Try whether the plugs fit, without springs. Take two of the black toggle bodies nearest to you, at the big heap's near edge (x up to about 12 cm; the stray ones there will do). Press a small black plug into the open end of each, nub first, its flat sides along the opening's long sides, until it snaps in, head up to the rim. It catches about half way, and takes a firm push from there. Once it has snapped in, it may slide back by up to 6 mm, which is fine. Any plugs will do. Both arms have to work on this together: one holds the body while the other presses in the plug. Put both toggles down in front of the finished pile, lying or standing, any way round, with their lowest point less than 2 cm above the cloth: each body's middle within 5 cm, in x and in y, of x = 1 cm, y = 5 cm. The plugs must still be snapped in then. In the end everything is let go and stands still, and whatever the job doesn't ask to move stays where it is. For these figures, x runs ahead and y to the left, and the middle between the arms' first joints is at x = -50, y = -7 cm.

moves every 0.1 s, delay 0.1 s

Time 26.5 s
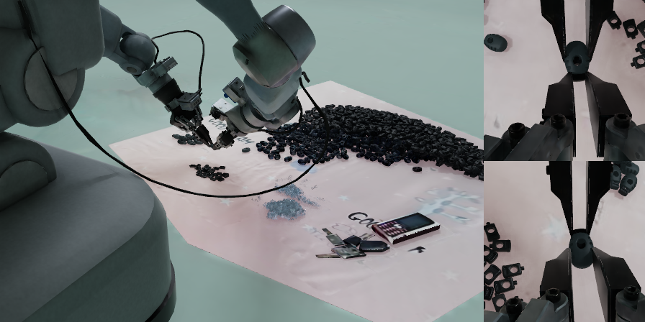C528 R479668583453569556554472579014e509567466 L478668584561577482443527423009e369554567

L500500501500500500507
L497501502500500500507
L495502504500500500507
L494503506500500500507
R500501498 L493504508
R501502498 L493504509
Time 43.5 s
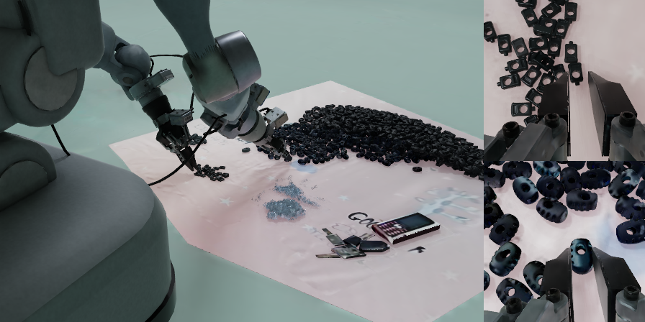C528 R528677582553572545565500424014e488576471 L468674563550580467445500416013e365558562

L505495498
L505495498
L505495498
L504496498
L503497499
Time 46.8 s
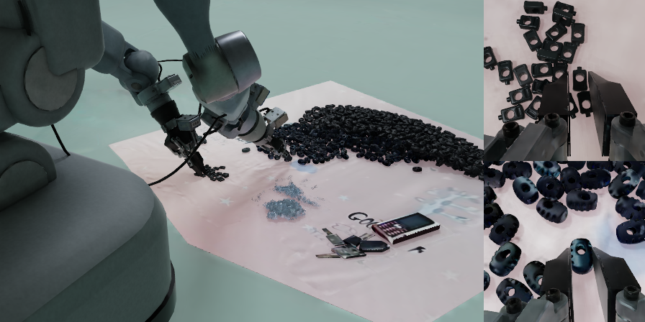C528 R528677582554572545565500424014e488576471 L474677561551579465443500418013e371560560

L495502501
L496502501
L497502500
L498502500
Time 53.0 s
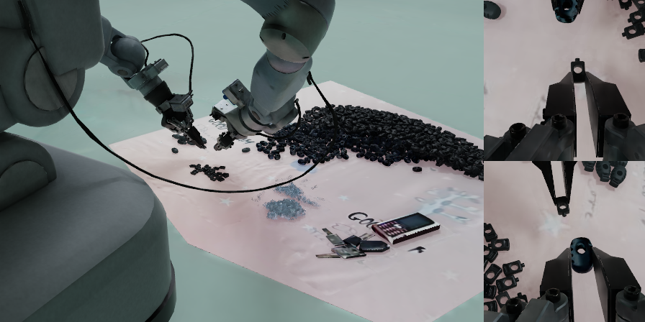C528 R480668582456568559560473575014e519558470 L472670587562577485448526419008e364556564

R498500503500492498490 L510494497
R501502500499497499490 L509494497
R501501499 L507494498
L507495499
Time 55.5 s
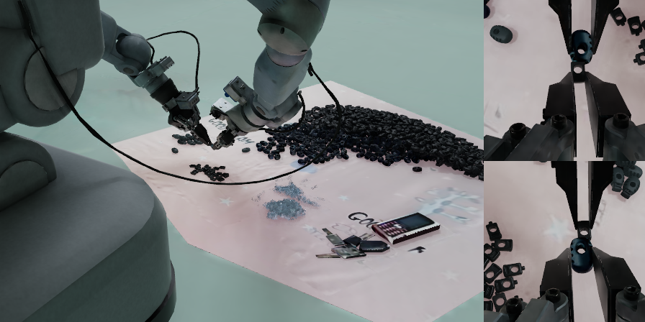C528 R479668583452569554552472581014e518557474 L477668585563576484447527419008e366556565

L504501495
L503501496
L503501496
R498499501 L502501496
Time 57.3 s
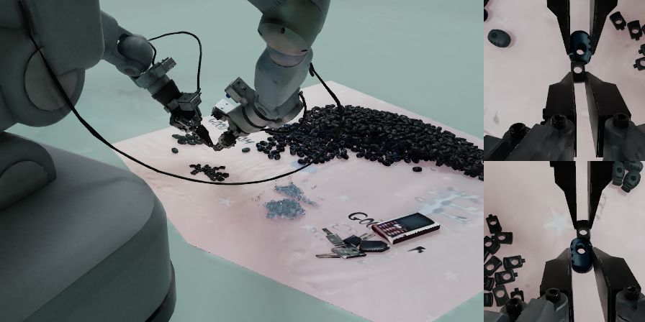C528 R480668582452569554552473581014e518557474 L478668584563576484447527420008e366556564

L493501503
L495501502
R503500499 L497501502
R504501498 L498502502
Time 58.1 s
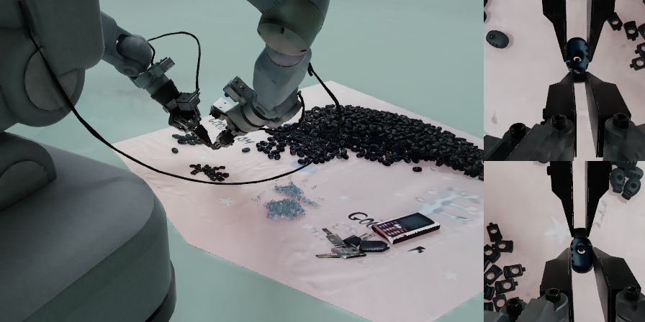C528 R479668583452569554552472581014e518557474 L478668584563576484447527420008e366556564

L501501499
hold
hold
hold
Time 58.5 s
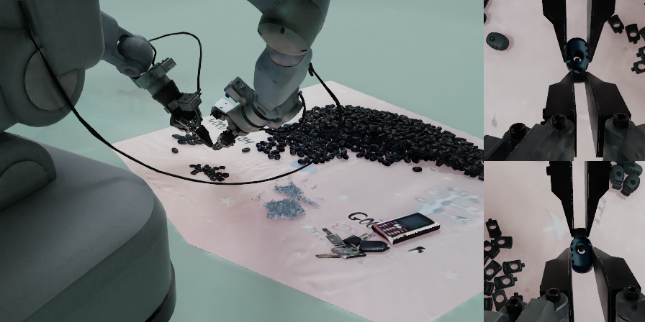C528 R479668583452569554552472581014e518557474 L478668583563576484447527420008e367556564

hold
L503501498
L506501495
L511501492
R497499501 L514500489
R495498502 L517499487
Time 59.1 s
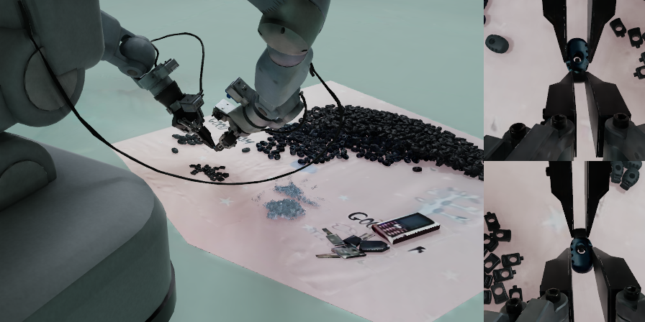C528 R481669582453570554552472581014e518556474 L480669583562577485447527419008e368556564

R493496503 L519498485
R491495504 L516497486
R488494505 L513496488499502498493
R487494506502499502490 L505495493499502497493
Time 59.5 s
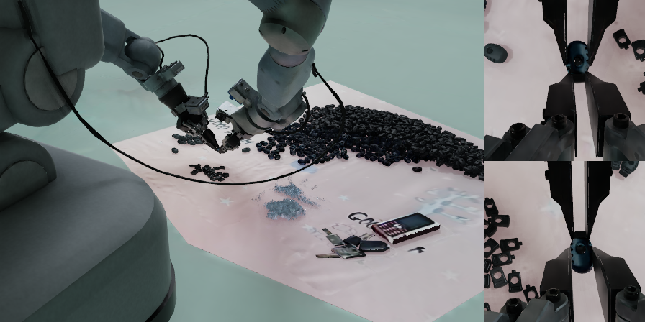C528 R483670581454571554553473581014e519556473 L482670582561578486447527419008e370557563

R487494506502499502490 L501495496499502497493
R487494506502499502490 L498495498
R489495506 L499496498
R490495505 L499497499
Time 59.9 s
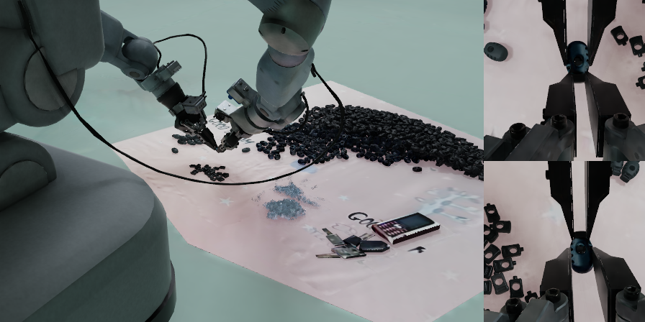C528 R482669582454570554552473581014e518556473 L481670582562577485447528420008e369557563

R492496504 L498497500
R493496504 L497497501
R494497503 L496498502
R496497502 L495498503
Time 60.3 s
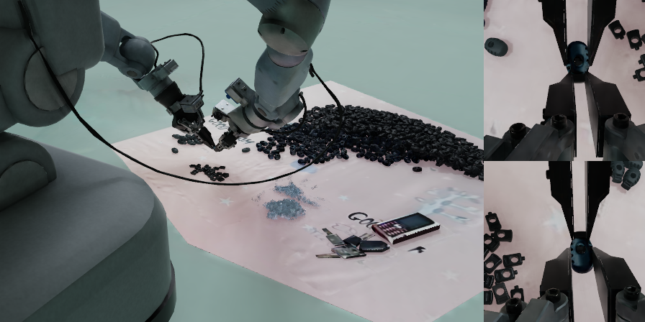C528 R480669582453569554552472581014e518557474 L480669583563576484447528420008e367556564

R498498501 L496499502
L497499502
L499500501
hold
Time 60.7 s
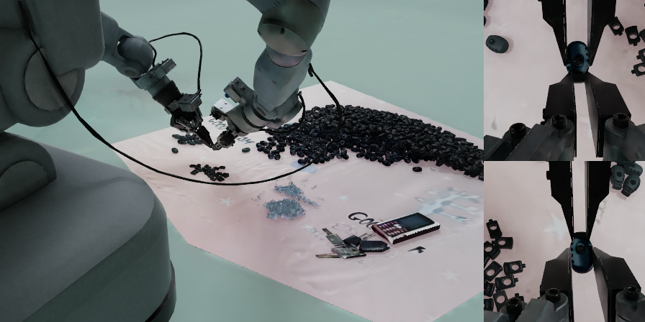C528 R479668583452569555552472581014e518557474 L479669583563576484447528420008e367556564

hold
L499500501500500501514
L499500501500500501509
L499500501500500500507
L499500501500500500507
L499500501500500500507
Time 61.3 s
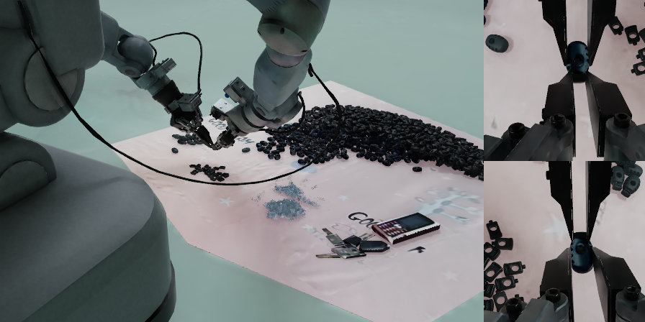C528 R479668583452569555552472581014e518557474 L479668583563576484446527420009e367556564

L497502502500500500507
L495502504500500500507
L493503506500499500507
L492504507500499501507
R502501500 L491505508500499501507
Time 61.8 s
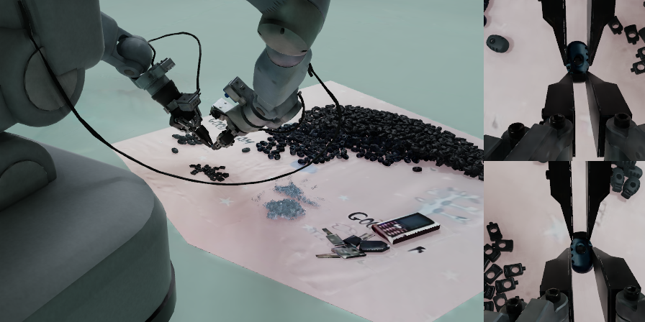C528 R479668583452569555552472581014e518557474 L478668583563576483446527420011e366556564

R502502499 L492504509
R502502498 L493504509
R502502498 L494504508
R502502498 L494504508
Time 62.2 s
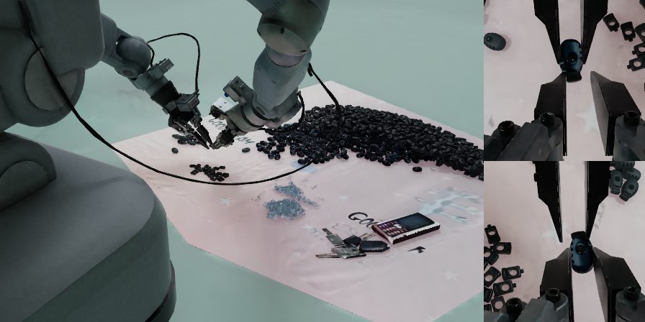C528 R479668583452568555552472581014e518557474 L477669583563575483446527420016e366556564

R502502498 L494503508
R502502498 L496502506
R502502498 L498501504
R502501499 L499501503
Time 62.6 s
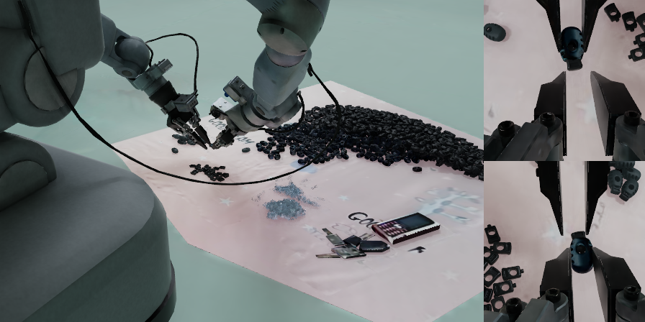C528 R479668583452568555552472581014e518557474 L476669585563576483446527420016e366556564

hold
hold
hold
hold
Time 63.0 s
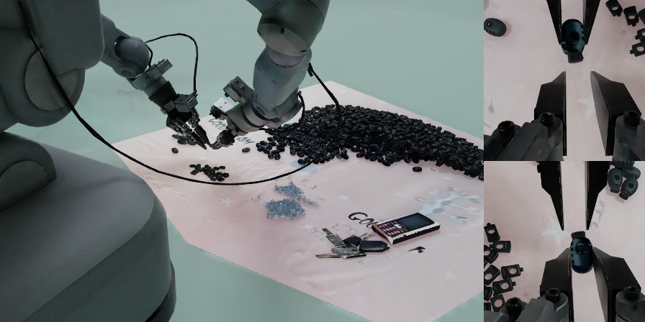C528 R479668583452569555552472580014e518557474 L476670585563576484447527420016e366556564

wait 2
L500500500500500500485
L500500500500500500485
L500500500500500500491
hold
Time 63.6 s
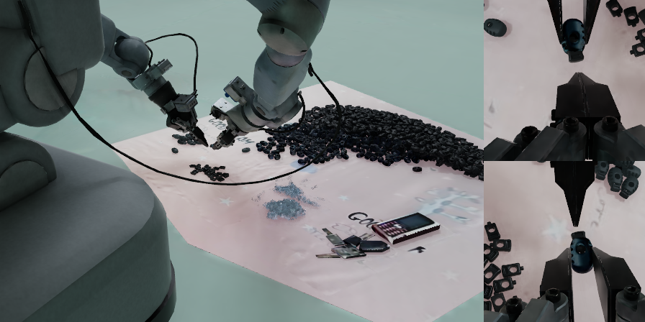C528 R479668583452569555552472581014e518557474 L476670585563576484447527420000e366556564

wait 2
L505500497
L509500494
L510499493
L507500494
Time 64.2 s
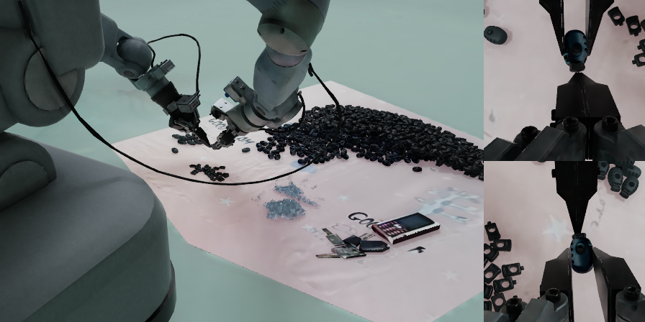C528 R479668583452569555552472581014e518557474 L478670584563576484447527420000e367556564

L506500495
L508499493
R498500500 L507499494
R497499501 L505499494
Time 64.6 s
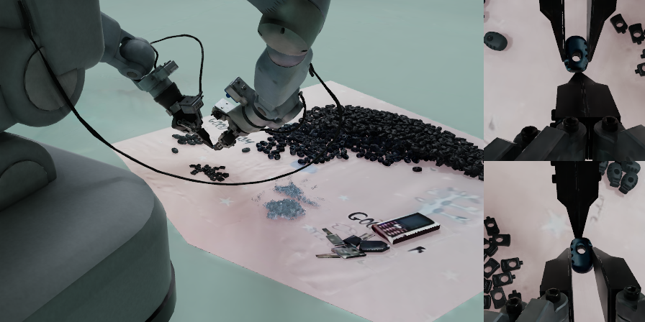C528 R480668583453569555552472580014e518557474 L479670583563577485447527419000e368557563

R496499501 L502498497
R496499501 L499498499
R496499501 L497498500
R497499501 L495498501
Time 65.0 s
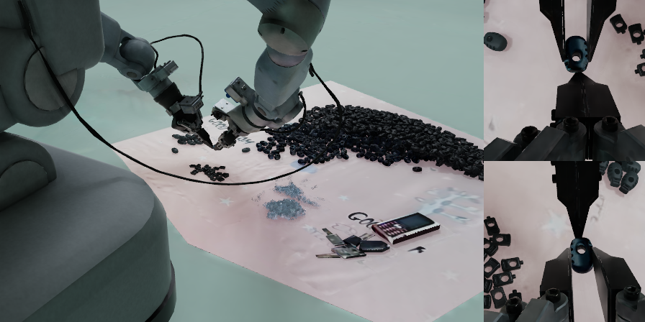C528 R480668583453569555552472581014e518557474 L479670583563576484447527420000e368557564

L495499502
L495499501
R503501499 L498499500
R503501499
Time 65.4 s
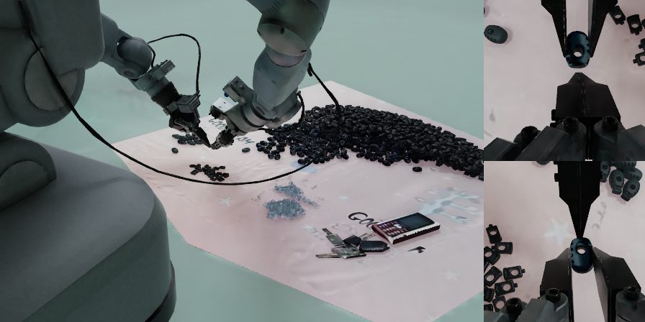C528 R479668583452569555552472581014e518557474 L477670585563576484447527420000e367556564

R503501499
R502501499
R502501499
hold
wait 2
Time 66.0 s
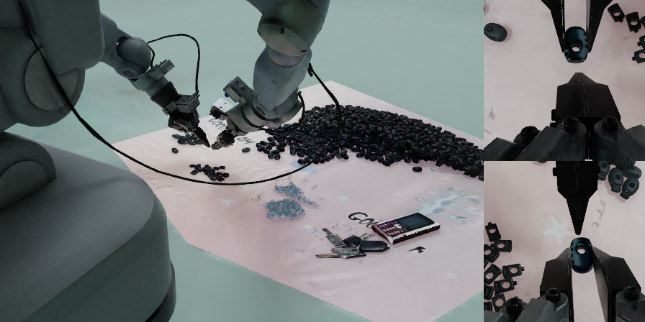C528 R479668583452569555552472581014e518557474 L477670585563576484447527420000e366556564

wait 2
R490499506497505503490 L487494504498496500516
R480498511494511506490 L473490508496492499516
R469496516495511507490 L464489507496492500514
R466496518496509506490 L466488500496493500500
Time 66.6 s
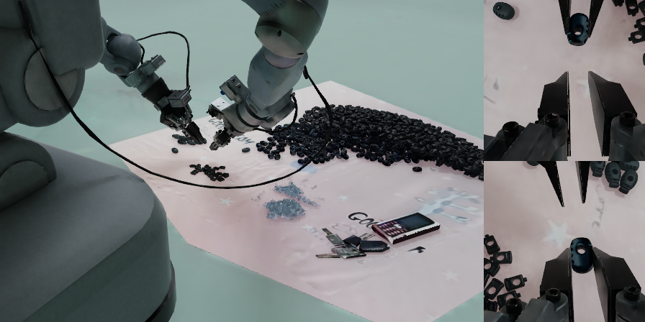C528 R476669585455570555561479576014e516558474 L469667588564576486453525415014e359555564

R471498516496509505490 L473486497496495499500
R473501515497509505490 L472487496496495499500
R475505513497508505490 L472488494496494499500
R479507511497507504490 L475490493497495499500
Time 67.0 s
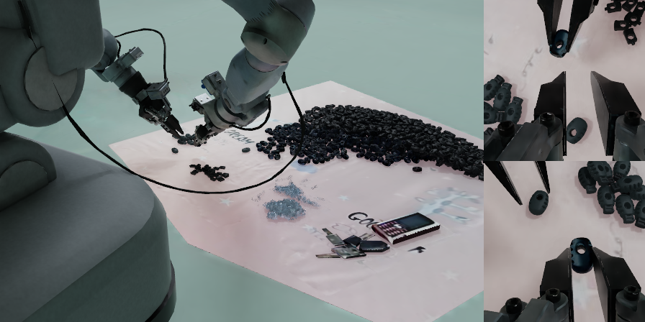C528 R465669590458571557572488568014e511562476 L457662588566574488461520410016e345551564

R485505510497506503490 L482493493497497499500
R491506507497506503490 L487493494497497499500
R494507505498505503490 L488494495498496499500
R496507503498505503490 L490496494498496500500
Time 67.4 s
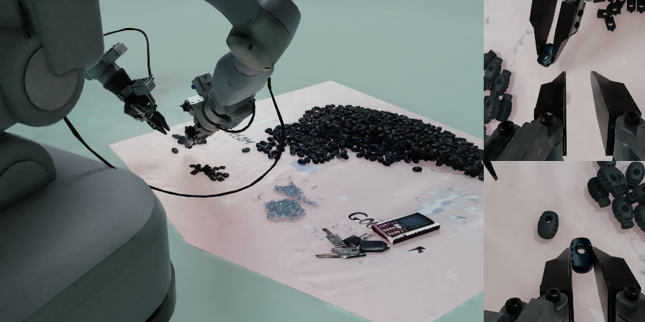C528 R460672593460571557578494562014e506564479 L449659587567573490467517407016e336548562

R497506503498504502490 L493497493498497500500
R496504504498504502490 L495497495
R496503504499504502490 L493498497499498500500
R497503503499503502490 L495498497
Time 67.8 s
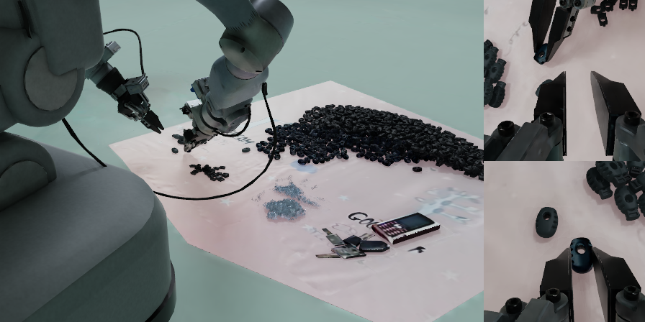C528 R460675593461572557582498558014e503566479 L446658586568573491470516406016e332546561

R497504502 L498499497
R498504502 L501499498
R497501502500500500514
R497500501500500500511 Le499504496
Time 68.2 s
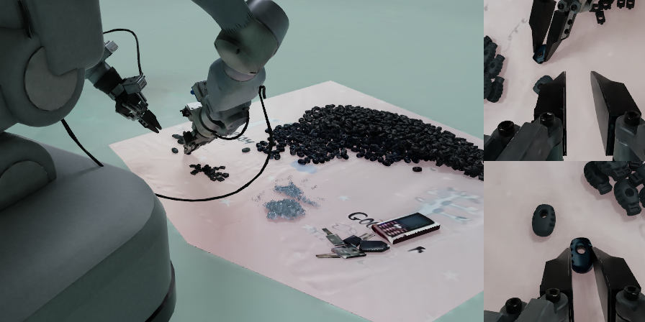C528 R460677594462572558583499556015e501566480 L445658585568573491471515405016e330546561

R497500501500499500508 Le499504496
R497499501
R497499501
R497499501
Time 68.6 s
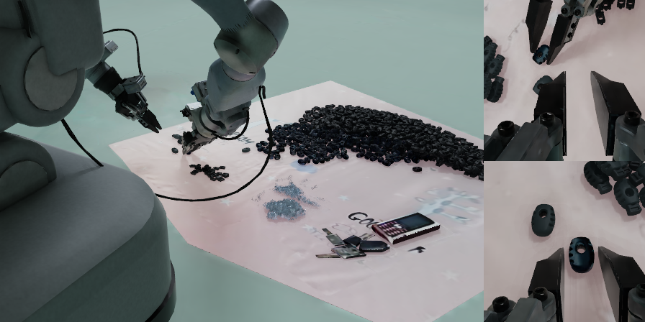C528 R460677594462572558583499556024e501566480 L445658585568573491472515405016e330547560

R497499501
R498499500
hold
hold
hold
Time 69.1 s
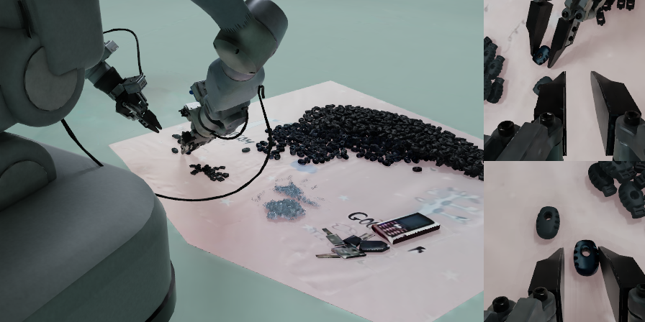C528 R459677594461572557582500557024e501566480 L445658585568573491471515405016e330547560

hold
R502489499
R503477497
R507466493
R508461490
R508466489
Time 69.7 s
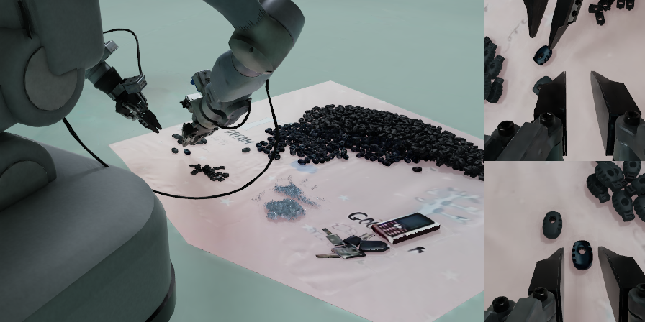C528 R461669590461573556582500557024e508564475 L445658585568573491471515405016e330547560

R507472491
R503484496
R502493500
R500498501
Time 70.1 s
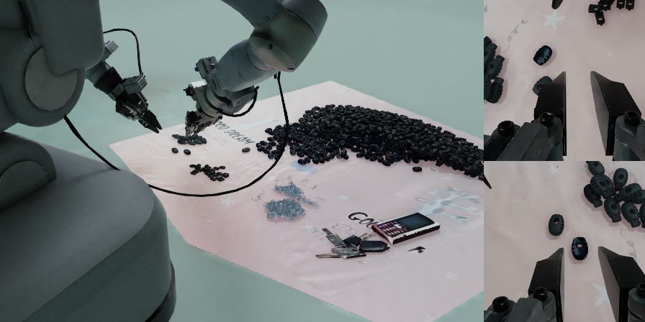C528 R463660587461572557582500557024e515561468 L445658585568573491471515405016e330547560

R502499501
R502500501
R502500501
R502500501
hold
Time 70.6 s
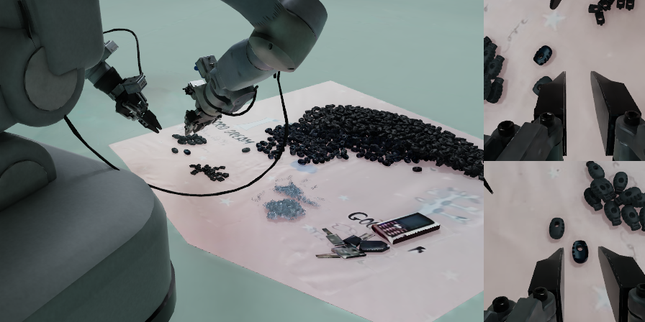C528 R463660587461572557582499557024e515561468 L445658585568573491471515405016e330547560

hold
hold
hold
hold
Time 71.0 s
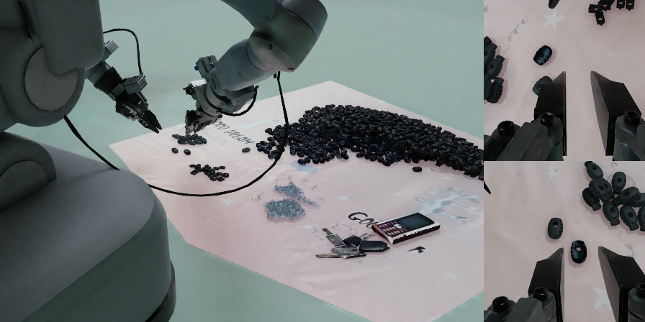C528 R463660587461572557582499557024e515561468 L445658585568573491471515405016e330547560

hold
hold
hold
hold
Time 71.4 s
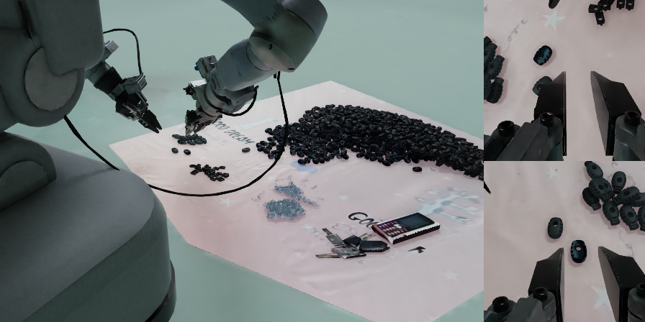C528 R463660587461572557582499557024e515561468 L445658585568573491471515405016e330547560

hold
hold
hold
hold
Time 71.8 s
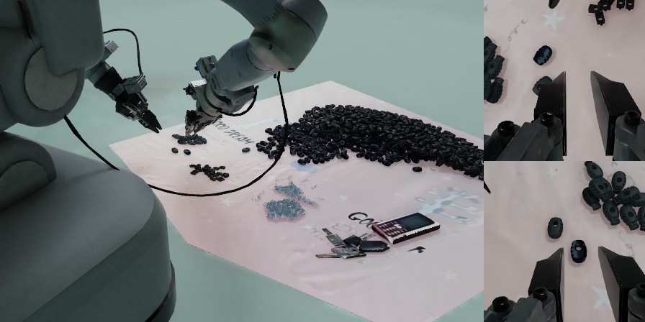C528 R463660587461572557582499557024e515561468 L445658585568573491471515405016e330547560

done
